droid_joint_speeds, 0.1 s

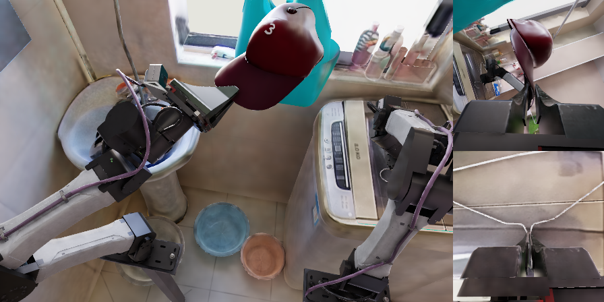R joints -7 107 75 -48 53 78, 348 -427 581, 1 -80 -59, -100 -1 0, 2. L joints -39 38 41 15 -3 -79, 204 67 917, 76 -56 32, -36 5 93, 12. Camera -200 -7 1288, 58 12 -80, 19 -98 0

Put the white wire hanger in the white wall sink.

[0.06, -0.36, 0.14, -0.48, -0.14, -0.10, 1.00, 0.00, 0.00, 0.00, 0.00, 0.00, 0.00, 1.00]
